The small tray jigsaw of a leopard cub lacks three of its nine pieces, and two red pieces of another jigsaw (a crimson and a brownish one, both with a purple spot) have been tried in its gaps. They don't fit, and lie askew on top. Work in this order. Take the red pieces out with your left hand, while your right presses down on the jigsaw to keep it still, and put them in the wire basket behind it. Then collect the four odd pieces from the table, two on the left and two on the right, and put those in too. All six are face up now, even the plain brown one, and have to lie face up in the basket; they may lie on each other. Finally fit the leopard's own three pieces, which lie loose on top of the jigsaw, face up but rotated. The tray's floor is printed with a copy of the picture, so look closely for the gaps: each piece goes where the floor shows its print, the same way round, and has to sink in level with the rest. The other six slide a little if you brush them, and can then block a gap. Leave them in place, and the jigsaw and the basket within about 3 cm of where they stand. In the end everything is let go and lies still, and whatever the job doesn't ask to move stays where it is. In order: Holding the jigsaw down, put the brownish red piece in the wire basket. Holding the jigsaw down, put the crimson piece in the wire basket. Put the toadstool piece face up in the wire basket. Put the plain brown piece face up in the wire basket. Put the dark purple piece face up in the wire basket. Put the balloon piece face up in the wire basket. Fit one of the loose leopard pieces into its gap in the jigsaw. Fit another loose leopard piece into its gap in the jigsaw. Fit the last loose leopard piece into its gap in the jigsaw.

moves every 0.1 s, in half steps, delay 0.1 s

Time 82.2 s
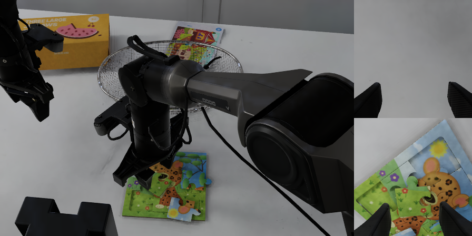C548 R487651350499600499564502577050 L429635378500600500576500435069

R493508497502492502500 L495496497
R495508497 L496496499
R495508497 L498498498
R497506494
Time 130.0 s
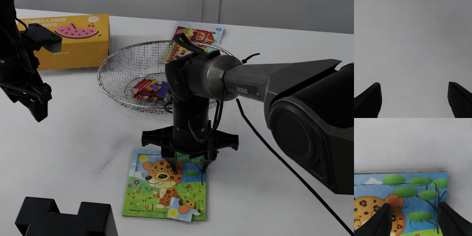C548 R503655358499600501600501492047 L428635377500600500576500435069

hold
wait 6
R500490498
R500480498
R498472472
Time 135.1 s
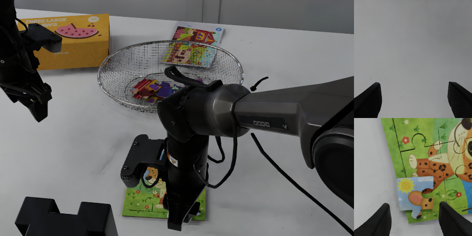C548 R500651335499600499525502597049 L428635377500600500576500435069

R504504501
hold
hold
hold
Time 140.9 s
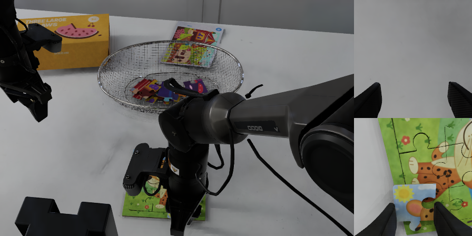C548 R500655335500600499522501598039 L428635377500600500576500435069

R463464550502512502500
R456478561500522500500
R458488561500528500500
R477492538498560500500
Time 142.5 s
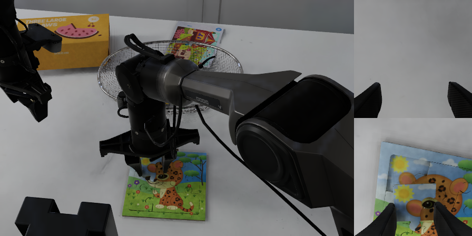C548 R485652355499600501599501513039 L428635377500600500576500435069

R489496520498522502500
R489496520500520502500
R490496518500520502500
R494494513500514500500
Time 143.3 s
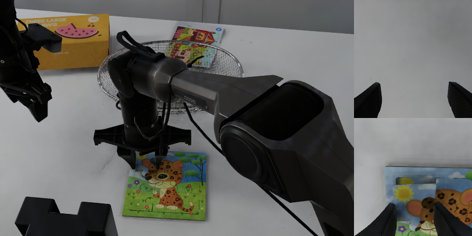C548 R483654359500600501600500496039 L428635377500600500576500435069

R499494506500508502500
R499494504
R499492504
R499492506
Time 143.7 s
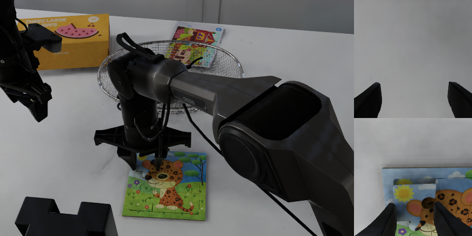C548 R483655359500600500600500494039 L428635377500600500576500435069

R499492506
R499492506
R499492504
R499492504
R498494502
R498494502
R498494502
R498494500
R498494500
R498494500
R498494500
R498494500
R498494500
R498494500
R498494502
R498496502
R500496500
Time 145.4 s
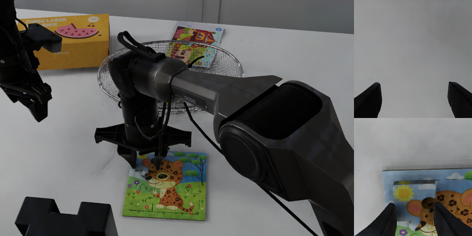C548 R483654359499600501600501492039 L428635377500600500576500435069

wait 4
R500500500
R502504500
R502506500
R502508500
R502508498
R502508498
R502508498
R502508498
R502508498
R500506500
R500506500
R500506500
R500506500
R500506500
R500506500
R500506500
R500504498
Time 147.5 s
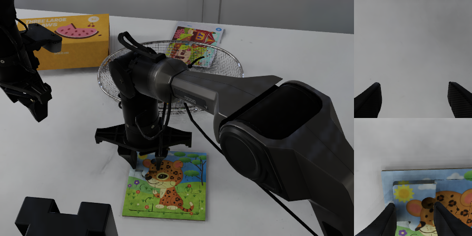C548 R483655359499600501600501492039 L428635377500600500576500435069

R502504498
R502504498
R502504498
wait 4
R500504500
R498504502
R498504502
R498504502
hold
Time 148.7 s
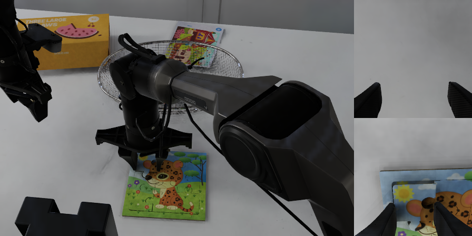C548 R483656359500600500600500492039 L428635377500600500576500435069

hold
hold
hold
hold
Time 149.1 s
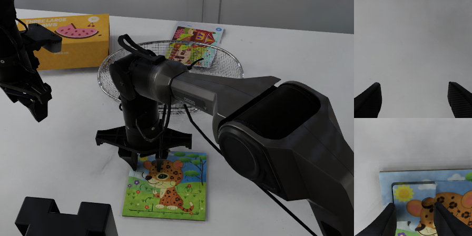C548 R483656359500600500600500492039 L428635377500600500576500435069

hold
hold
R500498500
R500498500
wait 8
R500496500
hold
hold
hold
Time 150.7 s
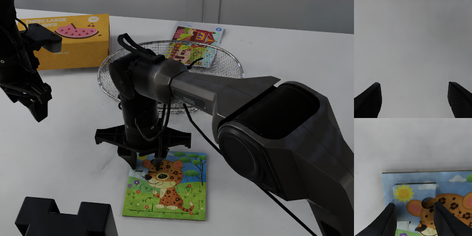C548 R483656360499600501600501492039 L428635377500600500576500435069

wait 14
R500500500500500500514
R500500500500500500506
hold
hold
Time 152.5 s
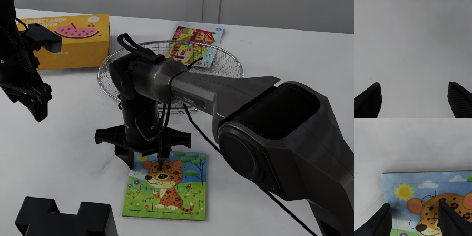C548 R483656360499600501600501492045 L428635377500600500576500435069

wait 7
R500490500
R500478500
R506458497504500501500
R511442494507500505500
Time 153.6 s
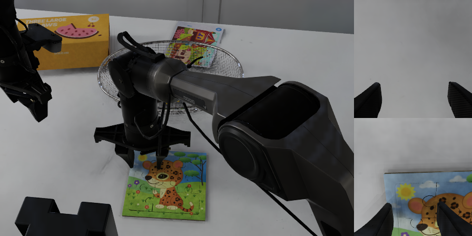C548 R482654360499600501600501492045 L428635377500600500576500435069

R539442488505500503525
R564454479498500498525
R573468477495500497513
R581480474495498495500
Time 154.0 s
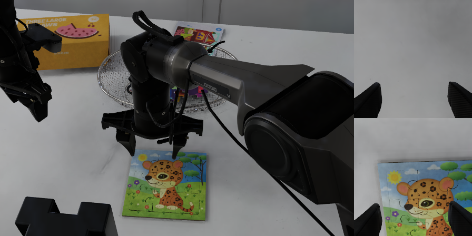C548 R488644359497600504600503491069 L428635377500600500576500435069

R583486472495498497500
R581490472495498497500
R581492474
R581492474
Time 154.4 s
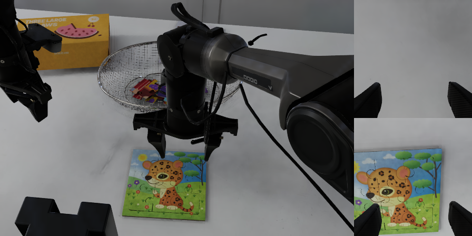C548 R502641355499600501600501490069 L428635377500600500576500435069

R579492474
R579492474
R581492474
R579492474
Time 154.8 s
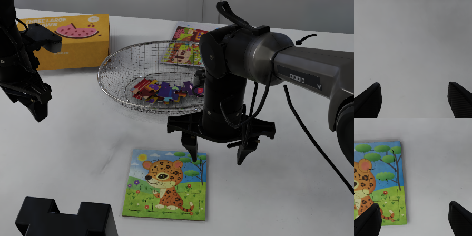C548 R516639351499600500600501490069 L428635377500600500576500435069

R579492474
R573492477
R564494479
R554496482
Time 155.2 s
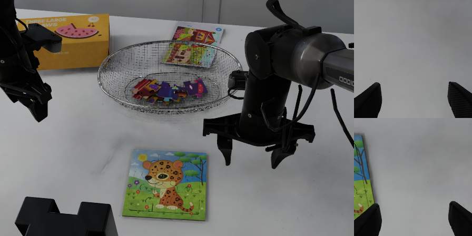C548 R529637347499600501599501490069 L428635377500600500576500435069

R531500487
R525502488500496498500
R523502489
R526502486
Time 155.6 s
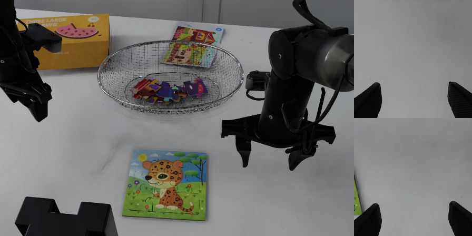C548 R535636346499600501600501490069 L428635377500600500576500435069

R525500488
R521502489
R515502492
R515502492
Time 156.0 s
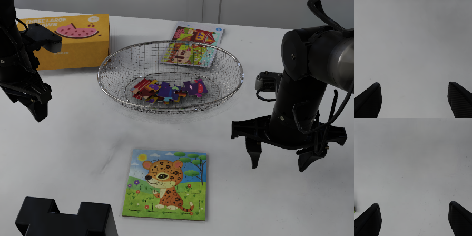C548 R538635345499600501600501490069 L428635377500600500576500435069

R517502491
R515504492
R511504490
R507504491
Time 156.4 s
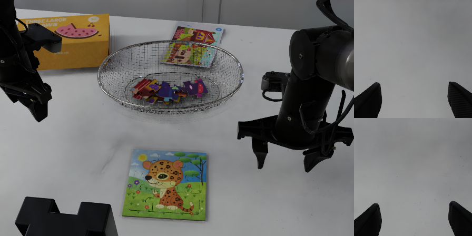C548 R540635344499600501600501490069 L428635377500600500576500435069

R505504493
R503504493
R503504493
R503504493
R503504493
R501506494
R501506494
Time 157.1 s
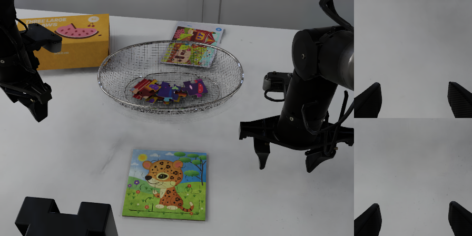C548 R541635344499600501600501491069 L428635377500600500576500435069

R501504496
hold
hold
hold
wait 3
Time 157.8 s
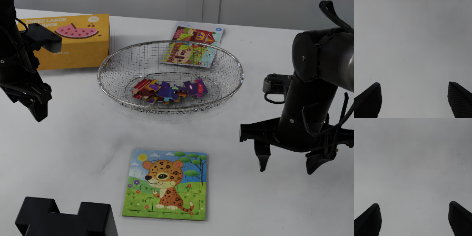C548 R541635343499600500600501491069 L428635377500600500576500435069

hold
hold
hold
hold
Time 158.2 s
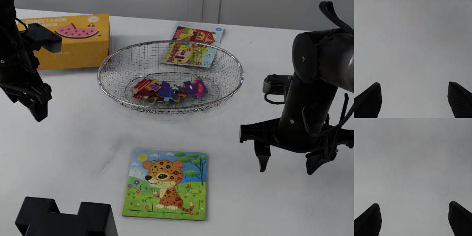C548 R541635343499600500600501491069 L428635377500600500576500435069

hold
hold
hold
hold
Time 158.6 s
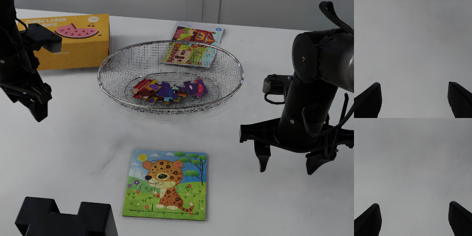C548 R541635343499600500600501491069 L428635377500600500576500435069

hold
hold
hold
hold
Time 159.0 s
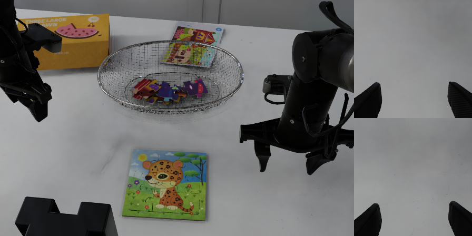C548 R541635343499600500600501491069 L428635377500600500576500435069

done
